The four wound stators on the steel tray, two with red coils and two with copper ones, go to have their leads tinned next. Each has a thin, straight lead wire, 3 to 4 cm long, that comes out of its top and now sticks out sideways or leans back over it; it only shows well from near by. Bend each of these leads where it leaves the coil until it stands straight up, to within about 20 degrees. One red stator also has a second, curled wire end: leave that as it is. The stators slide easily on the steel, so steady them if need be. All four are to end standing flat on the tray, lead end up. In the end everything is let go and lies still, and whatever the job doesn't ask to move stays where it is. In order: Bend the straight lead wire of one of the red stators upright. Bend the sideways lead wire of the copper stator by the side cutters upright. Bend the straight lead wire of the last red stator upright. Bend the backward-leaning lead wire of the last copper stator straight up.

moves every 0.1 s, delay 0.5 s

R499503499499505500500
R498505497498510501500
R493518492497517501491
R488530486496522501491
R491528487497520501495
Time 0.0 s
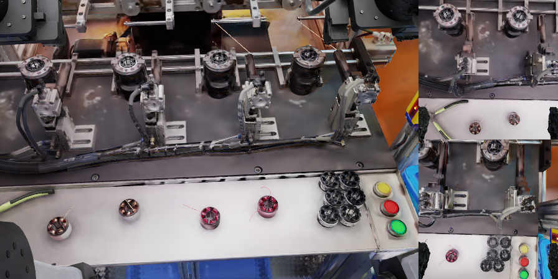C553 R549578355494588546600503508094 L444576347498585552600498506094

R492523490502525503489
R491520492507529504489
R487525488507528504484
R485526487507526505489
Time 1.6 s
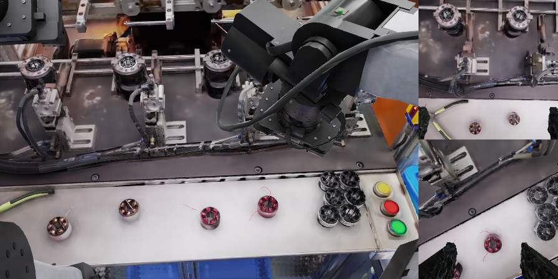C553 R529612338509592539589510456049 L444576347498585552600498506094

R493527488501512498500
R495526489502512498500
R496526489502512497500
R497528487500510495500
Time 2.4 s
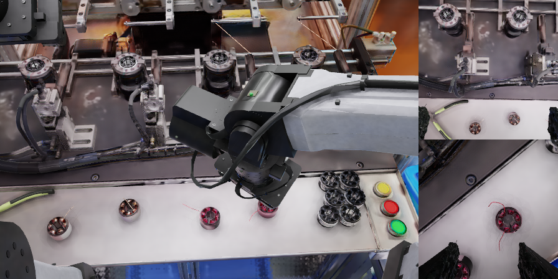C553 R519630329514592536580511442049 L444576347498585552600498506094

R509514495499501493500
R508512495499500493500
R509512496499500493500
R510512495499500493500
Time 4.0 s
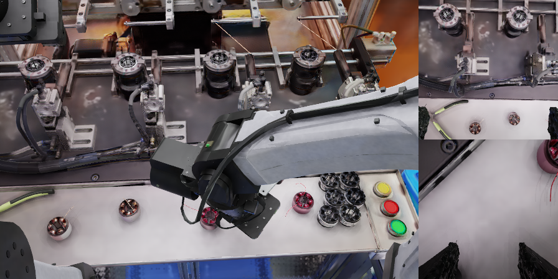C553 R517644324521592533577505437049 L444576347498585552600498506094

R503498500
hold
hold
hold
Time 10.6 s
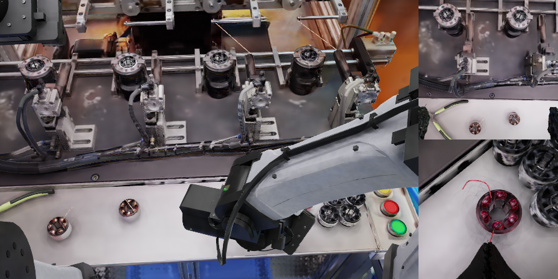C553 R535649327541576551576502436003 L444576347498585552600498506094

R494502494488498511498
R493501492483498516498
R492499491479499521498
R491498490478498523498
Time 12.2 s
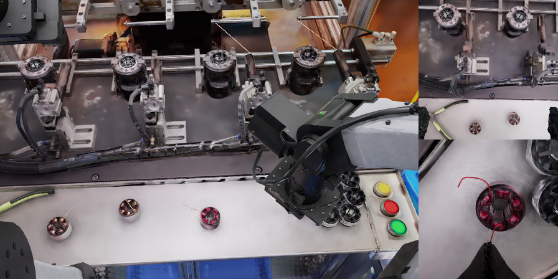C553 R536647326499599513574510434002 L444576347498585552600498506094

R494495499498500505498
R494496499499501505498
R495496499499501505498
R495496499499501504498
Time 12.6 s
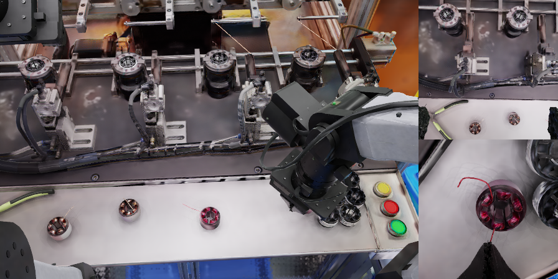C553 R536646327493599509572511432002 L444576347498585552600498506094

R495496499499500503498
R496496500
R498496501
R498497502
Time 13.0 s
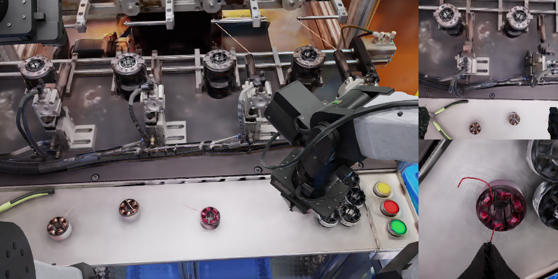C553 R536646326492599508572512432002 L444576347498585552600498506094

R498497503
R499497503
R499497503
R499498503
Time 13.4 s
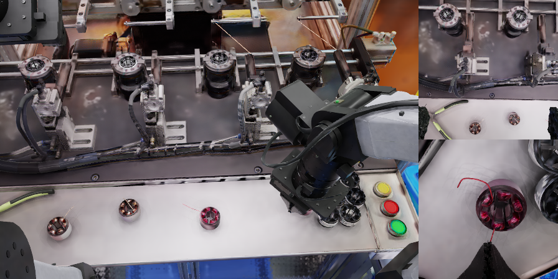C553 R536646326490599506572512431002 L444576347498585552600498506094

R499498503
R499499503
R499499502
hold
hold
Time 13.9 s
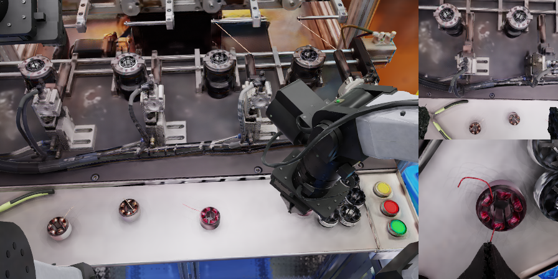C553 R535646326489599506572512431002 L444576347498585552600498506094

hold
hold
R499503504502500501498
R497505507503499502498
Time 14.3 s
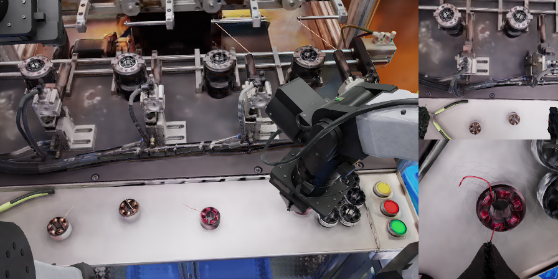C553 R535645326489599507572513431002 L444576347498585552600498506094

R500508505502500501498
R504511501500501500498
R505512499499501499516
R505512497498500499516
R505512496498500499512
R505512495
R505512495
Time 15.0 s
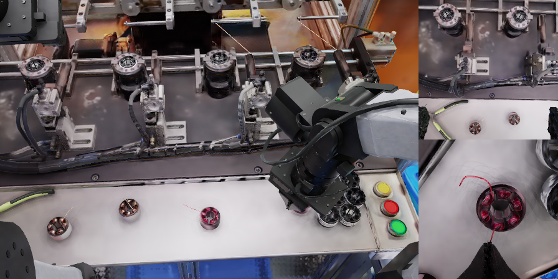C553 R535645327488599508572514432002 L444576347498585552600498506094

R505512495
R508509498501503494531
R510506502505505490531
R511501504510506485515
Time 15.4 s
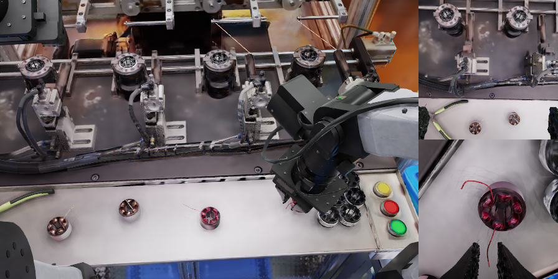C553 R535645328488599509572515432017 L444576347498585552600498506094

R511497504513507481500
R510494503516507479500
R511491503518507477500
R511490504519507477500
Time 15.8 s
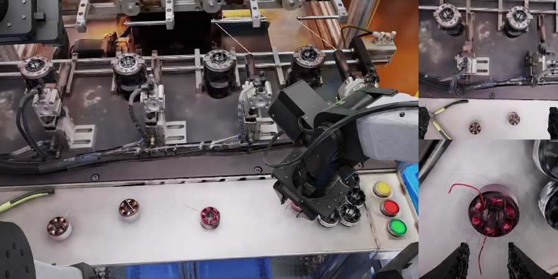C553 R536647327490599509571513431048 L444576347498585552600498506094

R510487505520507477500
R508485508521507478500
R505485509522506479500
R505488507518505482500
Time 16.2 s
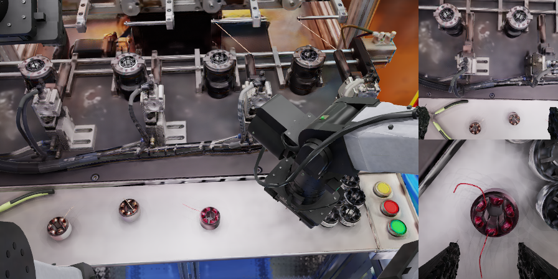C553 R536647327503598521573512433048 L444576347498585552600498506094

R505491505515504485500
R504492504512502487500
R502493503510500488500
R501493502509499488500
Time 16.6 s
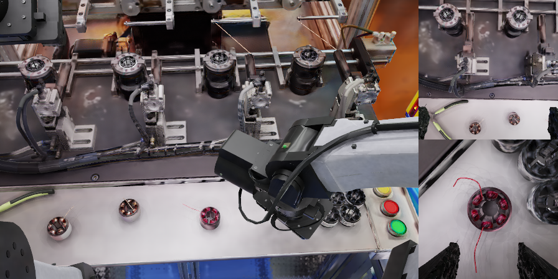C553 R536646326522591535575507435048 L444576347498585552600498506094

R502492503508500490500
R503490503506501493500
R505489504506501494500
R505489503505501495500
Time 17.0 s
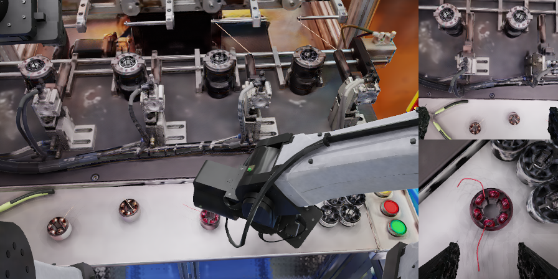C553 R535647326534583545576504435048 L444576347498585552600498506094

R505489503504500495500
R505490503504500495500
R504491502503500495500
R504494501502500496500
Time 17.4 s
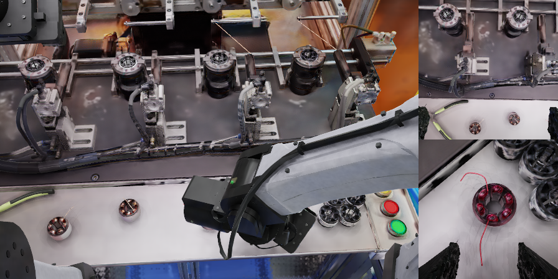C553 R534648326537580547576503436048 L444576347498585552600498506094

R504497500501500497500
R503499500
hold
hold
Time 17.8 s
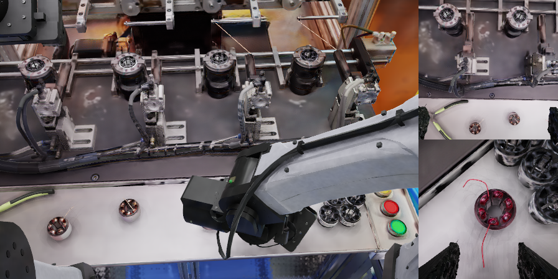C553 R535646326539578550576503436048 L444576347498585552600498506094

hold
hold
R499501499499500500460
R499501499499500500460
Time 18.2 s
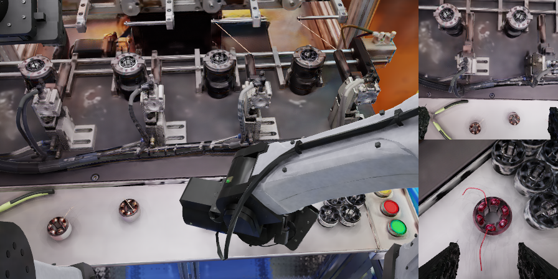C553 R536645327541576551576502435048 L444576347498585552600498506094

R499501500500500501473
R499500500500500501494
hold
hold
hold
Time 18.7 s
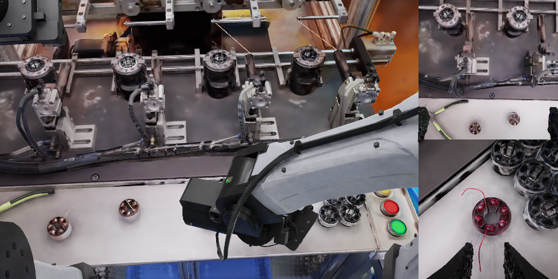C553 R536645327541576551576502435006 L444576347498585552600498506094

R498501498497500502499
R498502497494500504499
R497501496489502509499
R495500495484504514499
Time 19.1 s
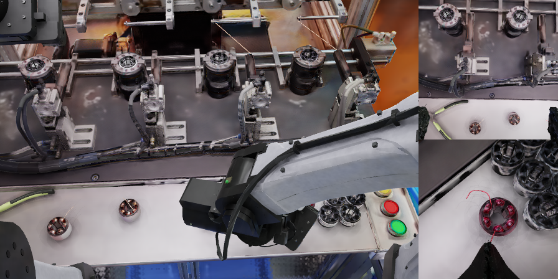C553 R536645327541576551576502436002 L444576347498585552600498506094

R494499496482506519499
R491499497482506521499
R489498498483505523499
R488498499484505524499
R487497499485505526499
R486497500486504526499
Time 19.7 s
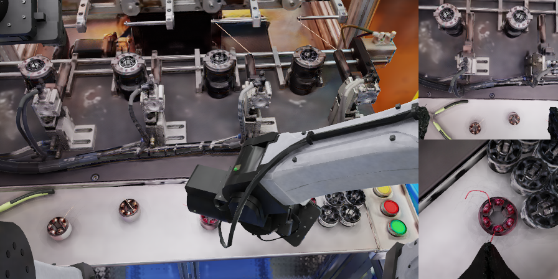C553 R537645327539581543574501432002 L444576347498585552600498506094

R486497500487504527499
R486496502488504528499
R486495502489504528499
R486495502490503529499
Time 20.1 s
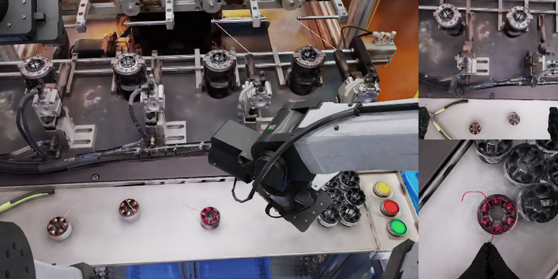C553 R538644327527593526565503424002 L444576347498585552600498506094

R486495503492503529499
R486495503493503530499
R487495503495503530499
R488496503496503530499
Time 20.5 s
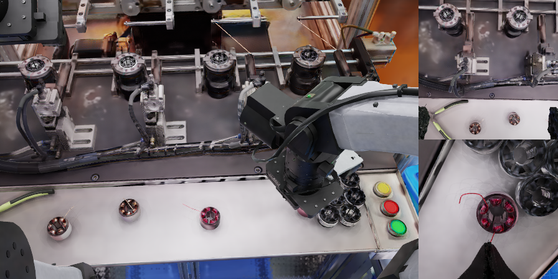C553 R538643328506599510554505416002 L444576347498585552600498506094

R490496503498502525499
R492497503500502520499
R493498503501502516499
R495499504501503514499
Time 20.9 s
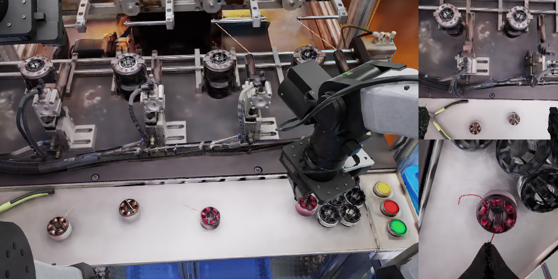C553 R539642329485599500544506410002 L444576347498585552600498506094

R497499505502503513499
R496500504502501511499
R494500503503499509499
R492500503503498507499
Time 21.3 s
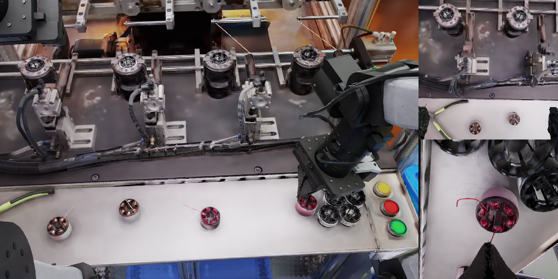C553 R540642329470595496536508407002 L444576347498585552600498506094

R492500502503498507499
R492500502503499507499
R493500503503499507499
R494500503503499505499
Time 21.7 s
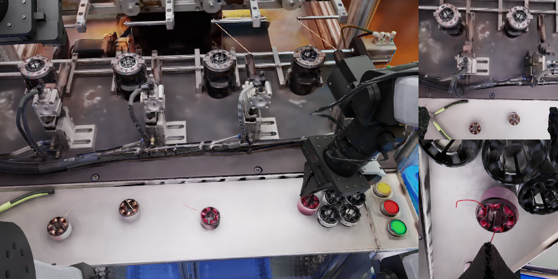C553 R541642330465593496532508406002 L444576347498585552600498506094

R496499503503499504499
R497499503503499502499
R499498502
R500498501
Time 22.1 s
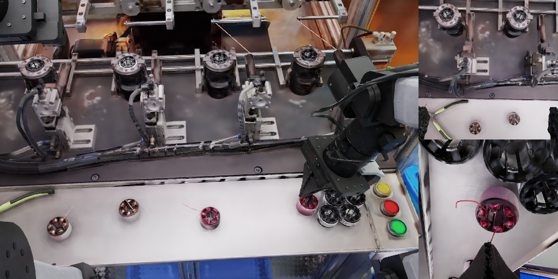C553 R540642330462593496533509406002 L444576347498585552600498506094

hold
hold
hold
hold
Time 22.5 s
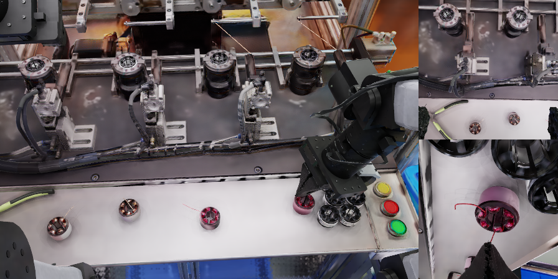C553 R539642330459591497533512406002 L444576347498585552600498506094

hold
R501503502501500500499
R501506505502499500499
R503508503501500500499
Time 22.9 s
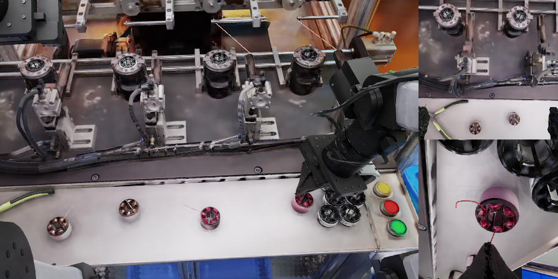C553 R539642331459591498533513407002 L444576347498585552600498506094

R504510500499501500499
R504508499498501499517 L500501499499496498500
R504507498498500499517 L500501498498492495500
R506502492496498497526 L500502497497486491500
R508495486493497496514 L500503497496482489500
R511486488498492494508 L501505497495479487500
R514477493504487492500 L501505497495478486500
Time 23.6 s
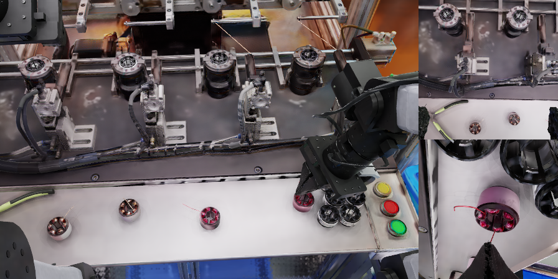C553 R539643331458591500533515407004 L444576347498585552600498506094

R516470500511482491500 L500506496495477486493
R517468500514479490500 L500508495495476486493
R520472497513477489500 L500511494495476486492
R522474496512476488500 L500515492494476486495
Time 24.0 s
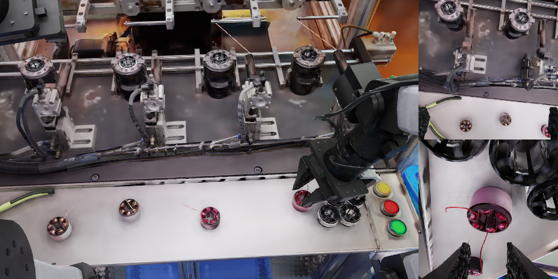C553 R540643328459591495536511407031 L444577347498587550597490520094

R524475497511476488505 L500520491493475486493
R525474498511476487505 L499522490493475486495
R526474498511475487500 L499521489494475487493
R526474498511475486500 L498520489496474487495
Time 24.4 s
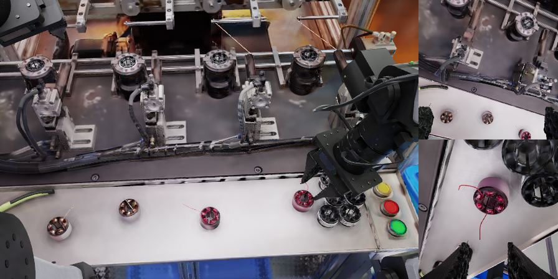C553 R542634329463593503552523418032 L444577347498588548589479541086

R527475499511475486500 L499519490498474488493
R527476499511475486500 L499519492499474489500
R528476500511475485500 L499520493499475489494
R527476500511475485500 L499521494498475489500
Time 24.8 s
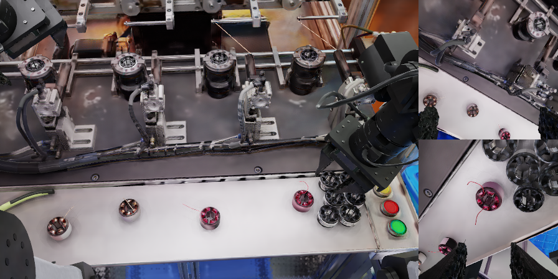C553 R547627329469595508571529435036 L444584346500592540574473562077

R526477501510475484500 L498522493498474489493
R525478502510475484500 L499523493498474490495
R522480503509479485500 L499524492498474490493
R520481503508483487500 L499525491498474490496
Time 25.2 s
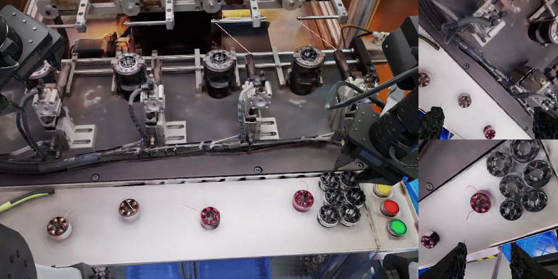C553 R554620329476596514586528457036 L444592342500594535554470579069

R515484503506490490500 L498526491498474491494
R511486503505494492500 L498526491498474491495
R508489503503497494500 L499526492498474492493
R507490503502499495500 L498526492498474492495
